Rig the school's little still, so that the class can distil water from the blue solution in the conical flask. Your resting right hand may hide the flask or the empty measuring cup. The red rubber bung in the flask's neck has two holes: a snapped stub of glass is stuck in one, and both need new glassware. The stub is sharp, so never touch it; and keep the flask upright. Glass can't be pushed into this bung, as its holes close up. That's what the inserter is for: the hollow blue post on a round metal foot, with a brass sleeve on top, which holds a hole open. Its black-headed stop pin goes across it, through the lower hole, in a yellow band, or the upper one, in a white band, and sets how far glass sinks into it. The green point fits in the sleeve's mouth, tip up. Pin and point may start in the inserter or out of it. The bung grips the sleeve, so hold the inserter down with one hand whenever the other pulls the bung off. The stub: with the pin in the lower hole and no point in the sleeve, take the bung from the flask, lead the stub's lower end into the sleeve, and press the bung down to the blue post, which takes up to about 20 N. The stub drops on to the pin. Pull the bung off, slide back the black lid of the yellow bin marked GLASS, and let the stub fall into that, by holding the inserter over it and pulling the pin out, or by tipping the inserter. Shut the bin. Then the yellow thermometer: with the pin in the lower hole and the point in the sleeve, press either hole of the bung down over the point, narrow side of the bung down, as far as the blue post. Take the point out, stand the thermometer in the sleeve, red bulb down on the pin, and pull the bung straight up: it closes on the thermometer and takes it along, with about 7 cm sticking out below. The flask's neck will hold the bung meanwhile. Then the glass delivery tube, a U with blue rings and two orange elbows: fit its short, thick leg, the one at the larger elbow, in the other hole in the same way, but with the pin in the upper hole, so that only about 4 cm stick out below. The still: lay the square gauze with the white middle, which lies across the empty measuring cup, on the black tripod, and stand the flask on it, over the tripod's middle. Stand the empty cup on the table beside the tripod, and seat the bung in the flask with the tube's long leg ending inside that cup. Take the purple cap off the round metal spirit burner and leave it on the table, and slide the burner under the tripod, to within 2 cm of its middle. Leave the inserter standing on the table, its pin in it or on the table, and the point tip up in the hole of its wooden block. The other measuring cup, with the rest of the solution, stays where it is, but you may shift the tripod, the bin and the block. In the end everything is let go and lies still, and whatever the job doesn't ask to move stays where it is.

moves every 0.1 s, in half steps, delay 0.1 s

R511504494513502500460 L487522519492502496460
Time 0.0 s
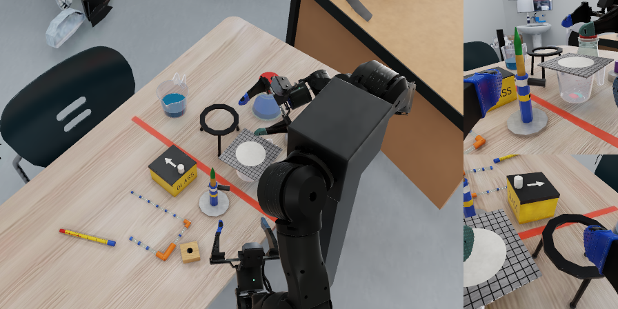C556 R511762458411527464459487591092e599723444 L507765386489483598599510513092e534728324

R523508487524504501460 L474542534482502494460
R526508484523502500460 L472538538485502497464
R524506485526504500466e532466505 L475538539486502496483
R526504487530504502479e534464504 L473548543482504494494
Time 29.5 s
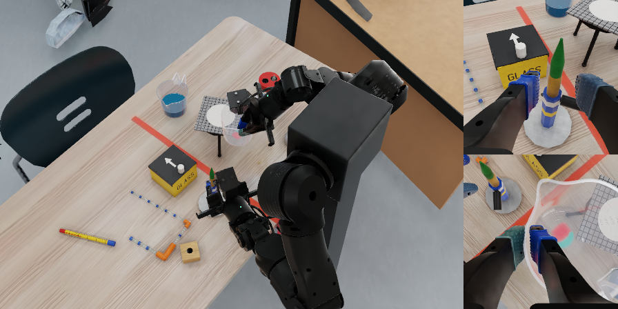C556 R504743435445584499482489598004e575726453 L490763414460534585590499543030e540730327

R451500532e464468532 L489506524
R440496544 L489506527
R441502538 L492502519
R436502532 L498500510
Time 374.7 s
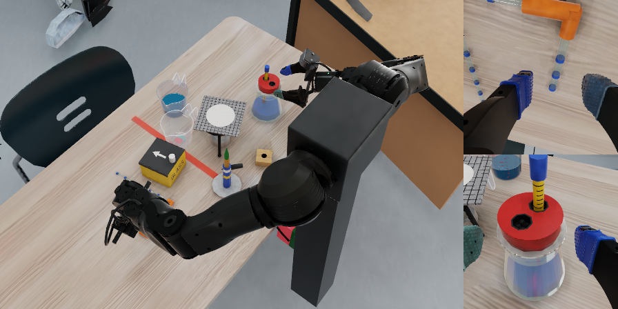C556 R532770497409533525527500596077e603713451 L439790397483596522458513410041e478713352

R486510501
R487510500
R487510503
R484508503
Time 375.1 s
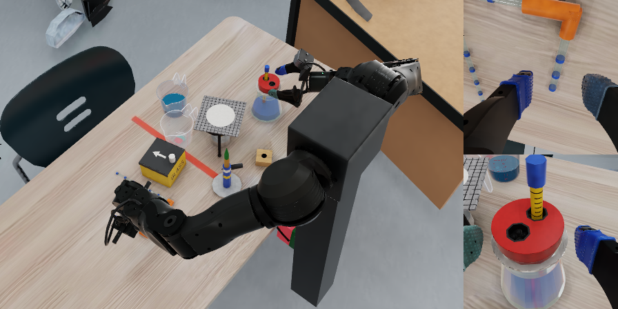C556 R529771498409533525527500596077e601715451 L439790397483596522458513410041e478713352

R486510501
R486510501
R486510501
R491508502
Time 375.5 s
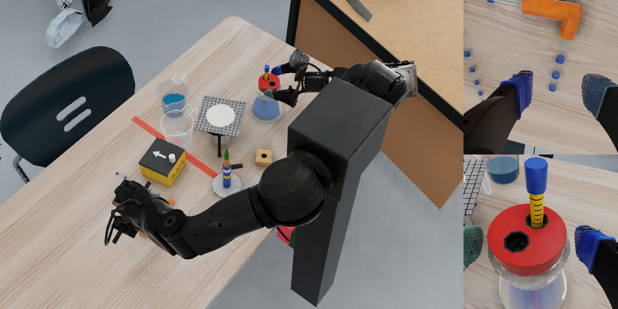C556 R526772499409533525527500596077e599717452 L439790397483596522458513410041e478713352

R496504501
R499504498
R499504498
R499504498
R497504497
R499504498
R499504498
R499504498
R499504498
R499504498
hold
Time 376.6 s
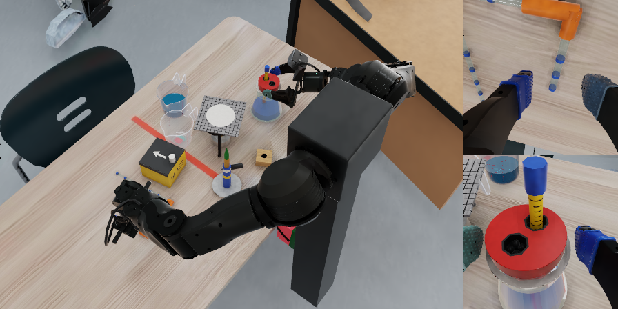C556 R526772499409533525527500596077e598717452 L439790397483596522458513410041e478713352

hold
hold
hold
R500500500502500499460
R500500500500500500460
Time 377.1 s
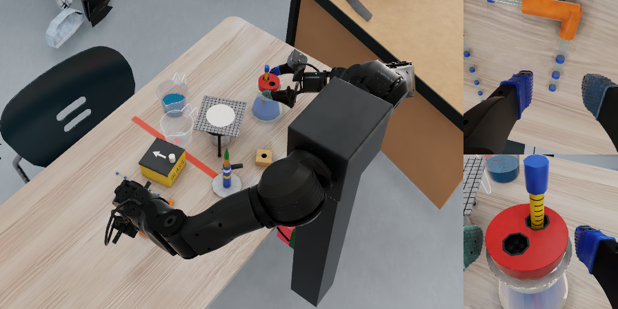C556 R526773499409534525527500596063e598717452 L439790397483596522458513410041e478713352

R500500500500500500460
R497498500500500500460
R500498500500500500460
R500500500500500500460
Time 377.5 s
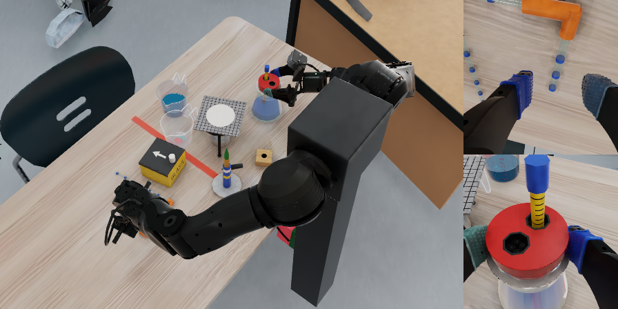C556 R526773499409534525527500596061e599716452 L439790397483596522458513410041e478713352

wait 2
R499470498
R499440498
R498420501
R498416504
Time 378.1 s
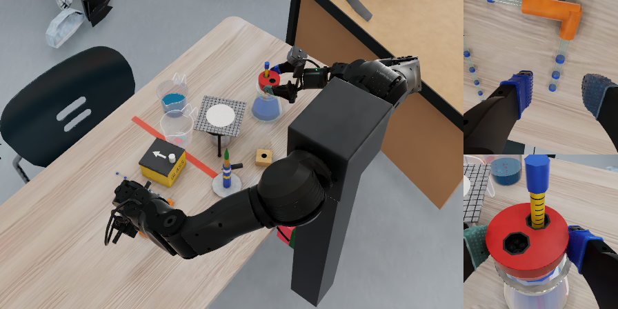C556 R526765498410536524526501596061e602711453 L439790397483596522458513410041e478713352

R498418501
R498418501
R495424491
R492432481
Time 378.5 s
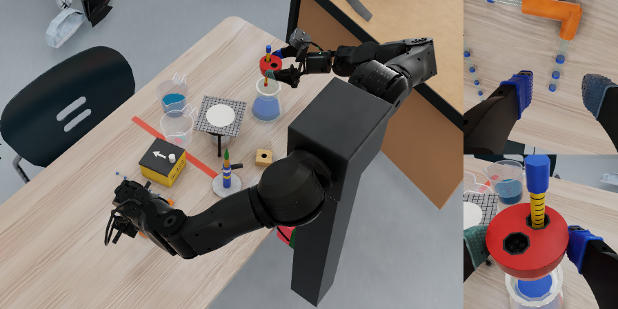C556 R526750498410535525527500596061e607700455 L439790397483596522458513410041e478713352

R481460454
R472482437501494502490
R468492426498492501490
R481494454
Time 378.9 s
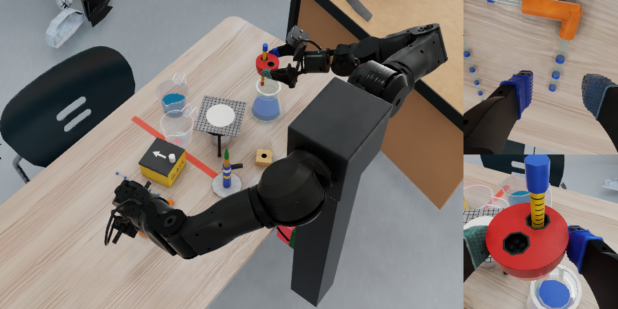C556 R521745488409534524525500597061e608694455 L439790397483596522458513410041e478713352

R479494452501494502490
R475494443501494502490
R465494425498492501490
R475496451498494501490
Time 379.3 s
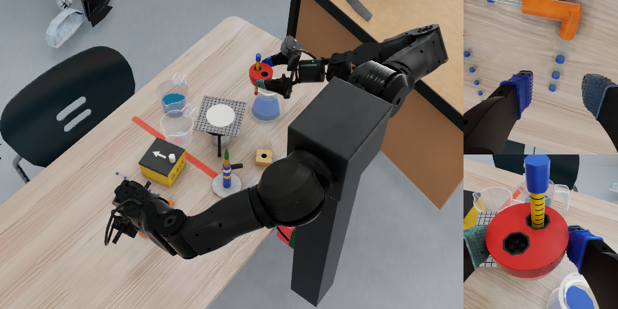C556 R517745478409535521522499598061e608695455 L439790397483596522458513410041e478713352

R477492452498494504490
R470490444500494503490
R461486426498492504490
R472488453499494506490
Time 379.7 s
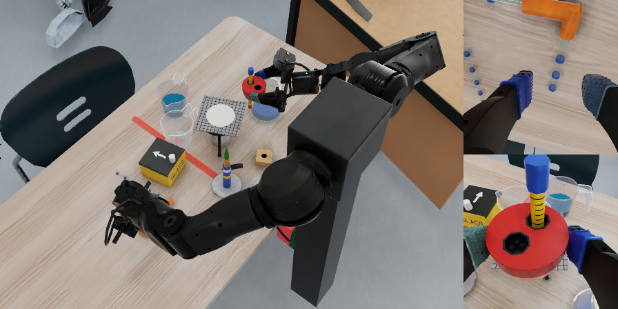C556 R512745467408536517518499598061e608700454 L439790397483596522458513410041e478713352

R473488455499494506490
R469488446501494502490
R462484428498492504490
R473486455499494506490
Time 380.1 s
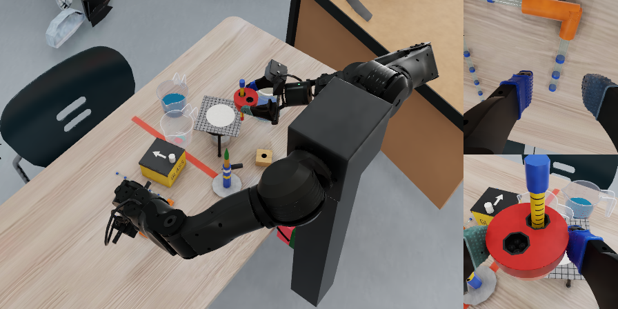C556 R506744456408536513514499599061e606706453 L439790397483596522458513410041e478713352

R475488456499494506490
R469490446503494503490
R461486426498492504490
R475486453498496504490
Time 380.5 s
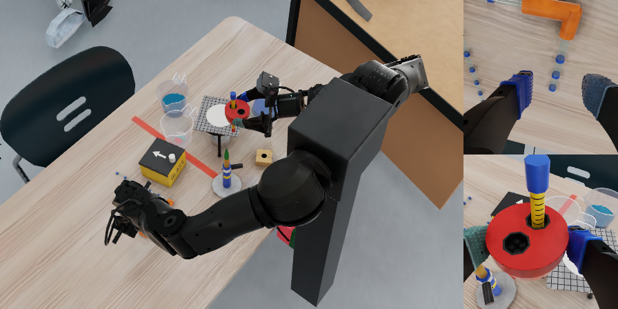C556 R501744446407536509510499600061e602714451 L439790397483596522458513410041e478713352

R476486458499496506490
R476490458501496504490
R474488449498494504490
R480488462500496503490
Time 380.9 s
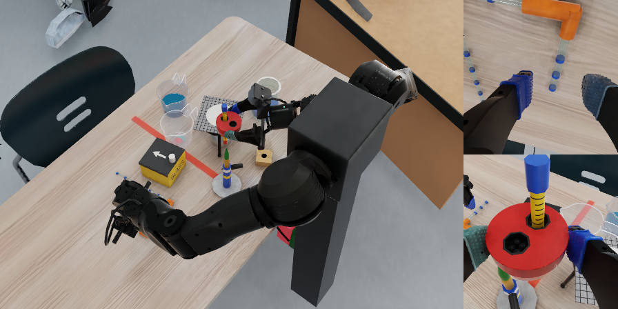C556 R496744438407535507507499600061e597721449 L439790397483596522458513410041e478713352

R482488468e485528481
R489490483e493518482
R495500491497502503490
R498508501500506503490
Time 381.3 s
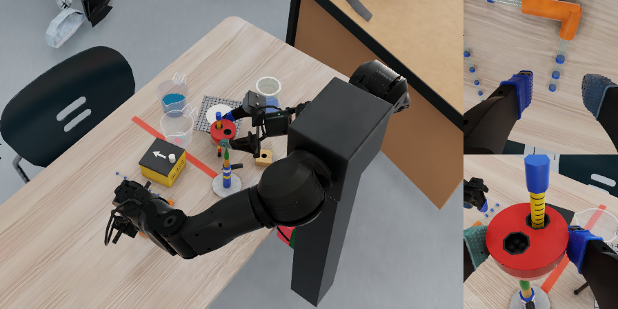C556 R494743433406534505505499600061e595725446 L439790397483596522458513410041e478713352

R498512501500508503490
R500514500498508501490
R500512497498506501490
R500512497500506503490e504516473
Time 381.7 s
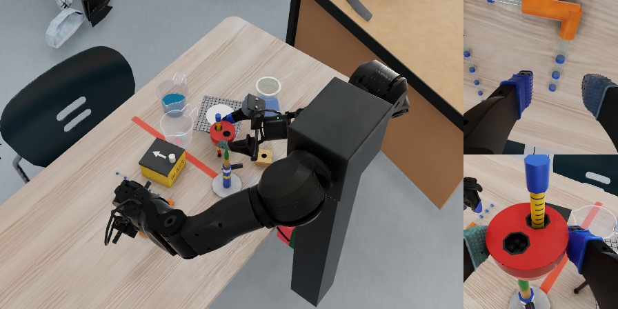C556 R494746433406534509510500600061e594727444 L439790397483596522458513410041e478713352

R500510497e506516472
hold
R498494507
R498492504
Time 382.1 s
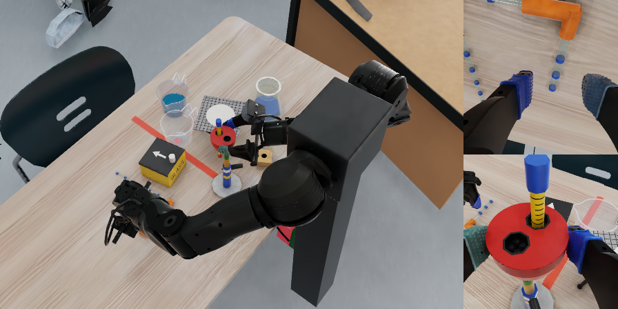C556 R494748432407535510511500599061e595728441 L439790397483596522458513410041e478713352

R498492504
R498494504
R498494504
R498494504
R498492504
R498492504
R500496503
R500496503
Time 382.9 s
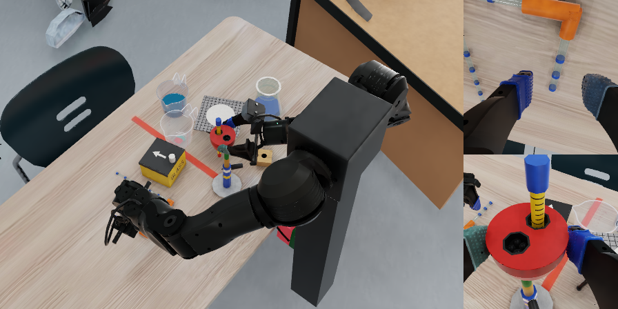C556 R494748433407534511511500599061e595729441 L439790397483596522458513410041e478713352

R500496503
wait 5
R500506500501504502490
R500512500501508502490
R502518499498508501490
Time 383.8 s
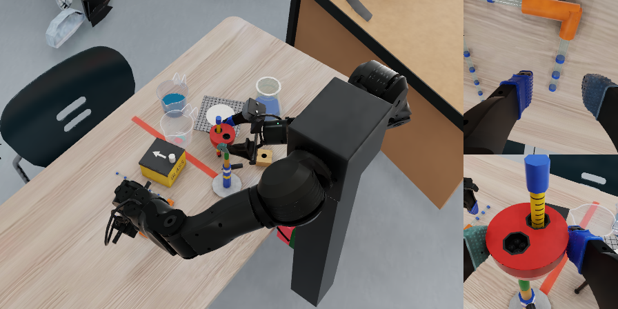C556 R494747434406532514515499599061e595729439 L439790397483596522458513410041e478713352

R502514496
R500514497499502498490e504510476
R500516497499504498490e503512472
R502514499499506498490
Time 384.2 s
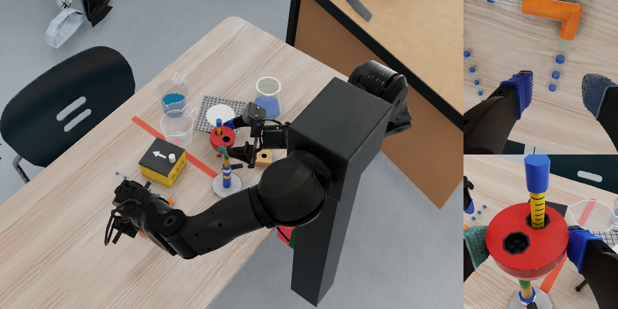C556 R494750433406531516517500599061e595731436 L439790397483596522458513410041e478713352

R501508502
hold
hold
hold
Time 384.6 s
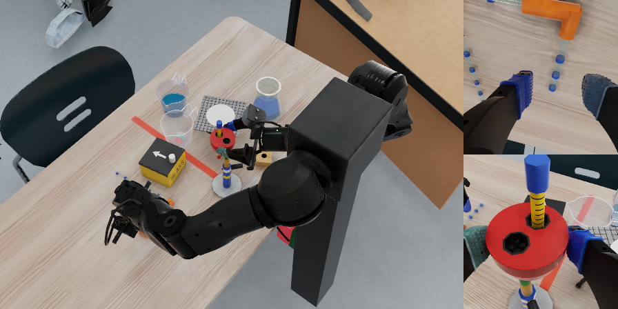C556 R494751433407532518518500598061e595731434 L439790397483596522458513410041e478713352

R500508497
R501512494499502498490
R502514496
R502514496499504498490
R502514496e503508475
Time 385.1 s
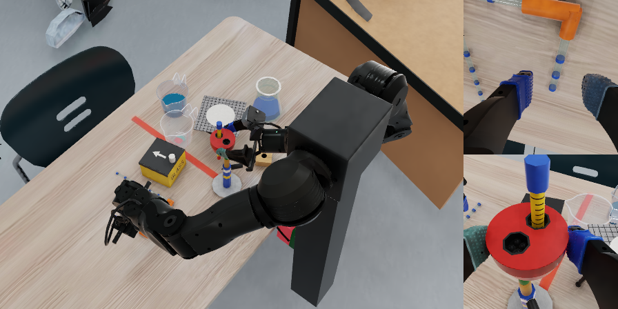C556 R494752434407532520521500598061e595732433 L439790397483596522458513410041e478713352

R501514494e504506473
R501514502
R503516503
R504518499
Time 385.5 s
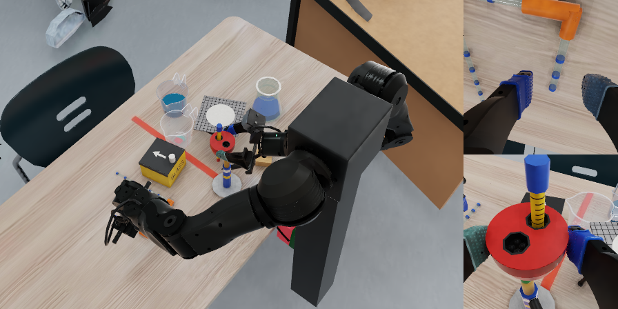C556 R493754433407530520521500598061e595733430 L439790397483596522458513410041e478713352

R504522499498500494490
R506528498498500491490
R509530498498500491490
R509534498497500490490e504502486
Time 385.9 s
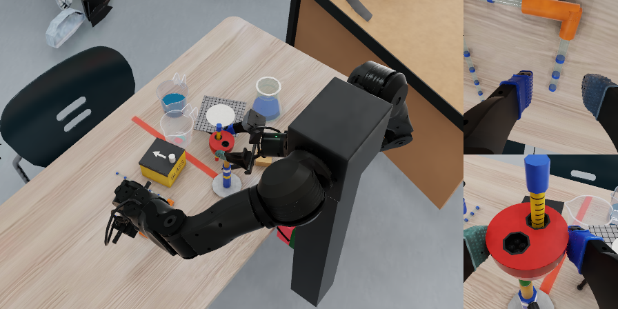C556 R493754433406528521522499598061e595733429 L439790397483596522458513410041e478713352

R510540497497500490490e504502486
R510540497496500488490
R513542497497498487490
R513542497496498488490
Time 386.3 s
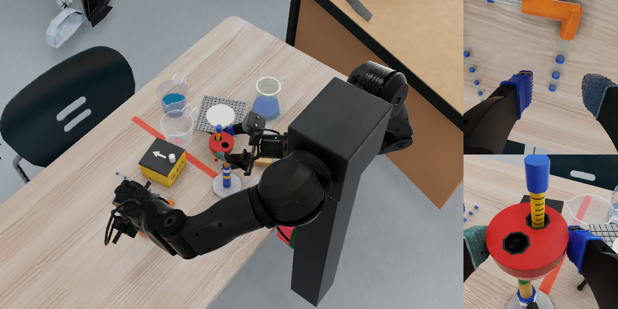C556 R493756433406528521521499598061e595733428 L439790397483596522458513410041e478713352

R512540496496500488490
R513542497494500487490
R513544497496500485490
R512540496496500488490
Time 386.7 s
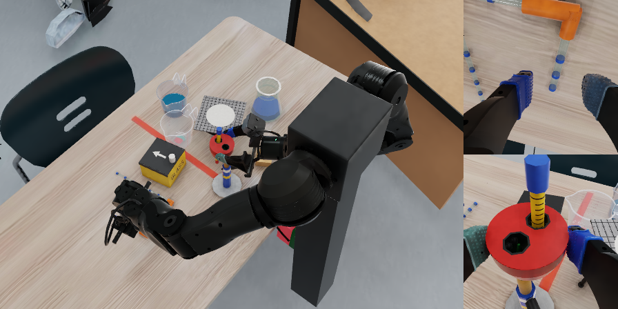C556 R493758433407529521521499598061e595734428 L439790397483596522458513410041e478713352

R512540496496500488490
R513542497496500488490
R509532498498500491490
R507528497497498493490
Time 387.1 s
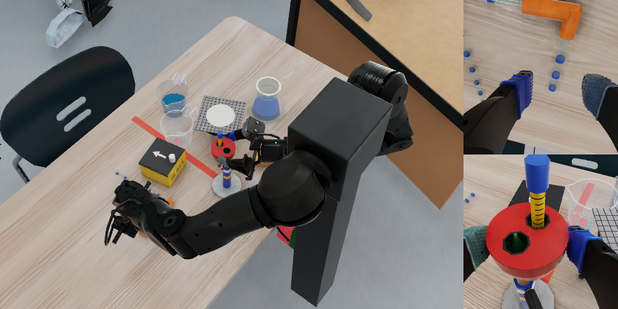C556 R494762433408532521522499598061e595734427 L439790397483596522458513410041e478713352

R507528497498498494490
R507530497498500494490
R507530497497500493490
R507530497497500493490
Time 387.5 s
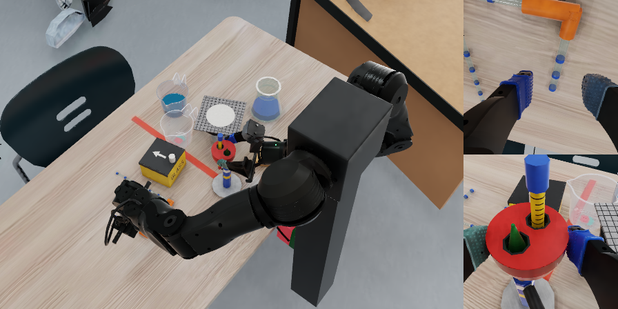C556 R494764433407532520521499598061e595734427 L439790397483596522458513410041e478713352

R509530498498500491490
R509536498498500491490
R510538500498500491490
R512538498497500490490
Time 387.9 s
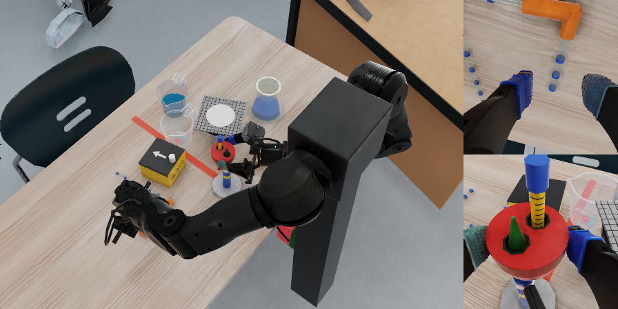C556 R494767433407532521521499598061e595734426 L439790397483596522458513410041e478713352

R509530498497500493490
R509530498497500493490
R509532498498500491490
R509532498498500491490
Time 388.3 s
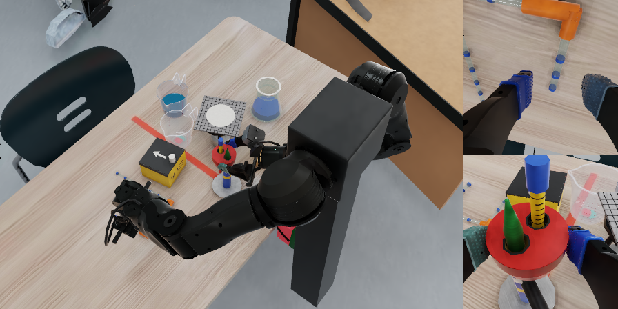C556 R495769433408532521522499598061e594735426 L439790397483596522458513410041e478713352

R509532498498500491490
R509534498498500491490
R507526499497498493490
R509526498497498490490
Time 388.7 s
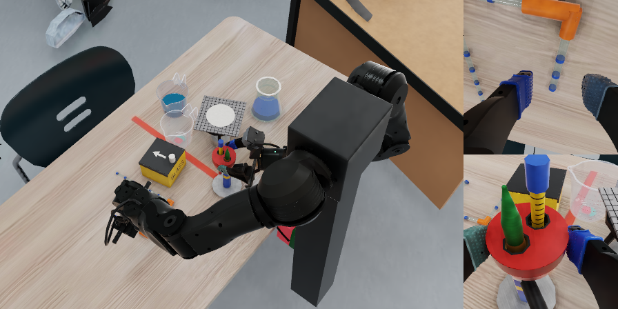C556 R494771433407531521522499598061e594735425 L439790397483596522458513410041e478713352

R510526497497498490490
R510526497497500490490
R510524497497500490490
R510526497497500490490
R510526497497498490490
R512526498497500490490
R504512499499500496514
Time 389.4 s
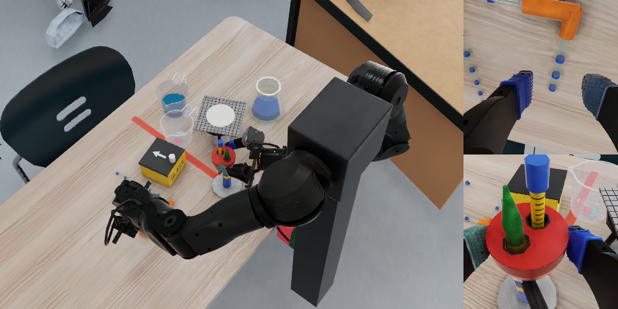C556 R494771433407531521522500598061e593735425 L439790397483596522458513410041e478713352

R500500500500500500514
R500502500500500500512
hold
R502482499
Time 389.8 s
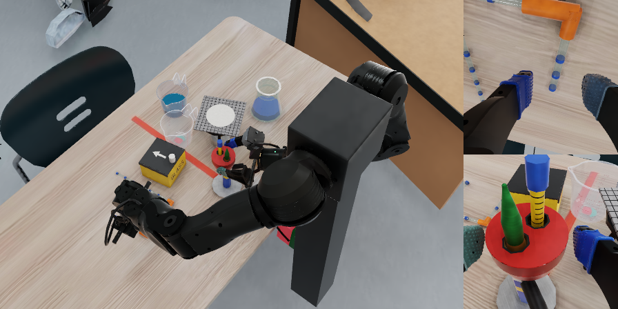C556 R494771433407531521522499598075e594735426 L439790397483596522458513410041e478713352

R503460497
R506466495
R510488490
R514502489
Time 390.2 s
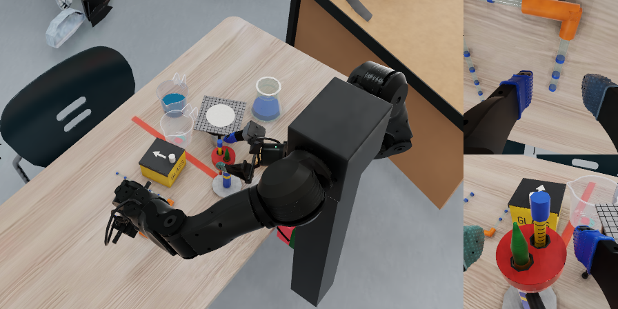C556 R494765433407530522523500597075e595734426 L439790397483596522458513410041e478713352

R514500486
R510504490
R507506492
R505508496
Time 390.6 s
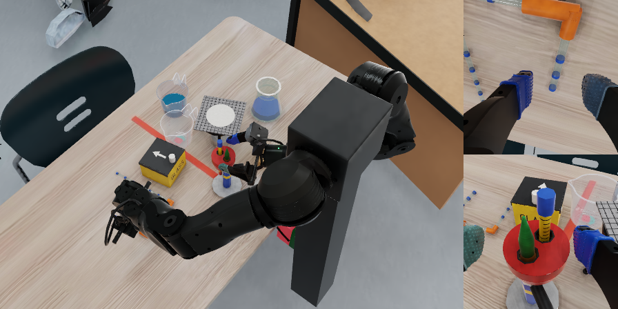C556 R496764432407530521522500597075e596734426 L439790397483596522458513410041e478713352

R505508496
R505508496
R505508496
R505508496
R505508496
R503506497
R502504499
hold
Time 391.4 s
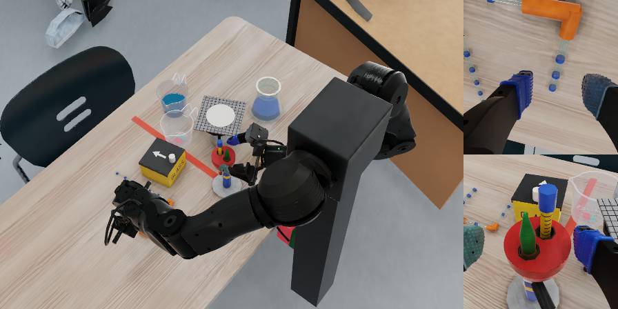C556 R496764431407531521522500598075e596733426 L439790397483596522458513410041e478713352

hold
R502502499499500498460
R502500499500500500460
R500500500500500500460
R500500500500500500460
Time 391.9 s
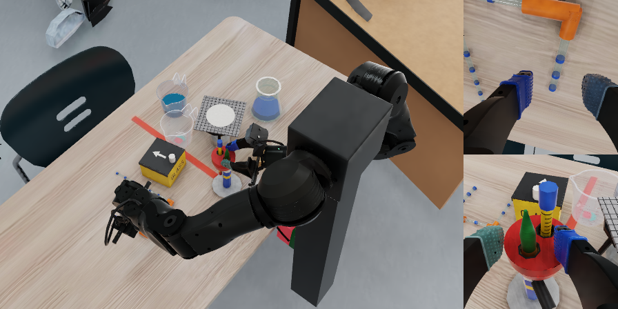C556 R496765431408532521522500598029e596733426 L439790397483596522458513410041e478713352

R500498500500500500470
R500498500500500500488
R500498500500500500488
R500498500500500500488
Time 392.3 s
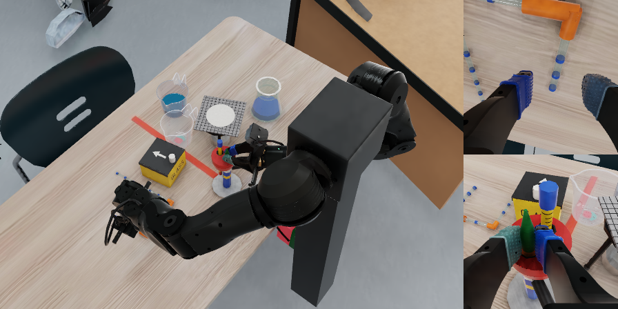C556 R496765431408532521522500598012e596733426 L439790397483596522458513410041e478713352

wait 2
R498488501
R498478501
R498466501
R498458501
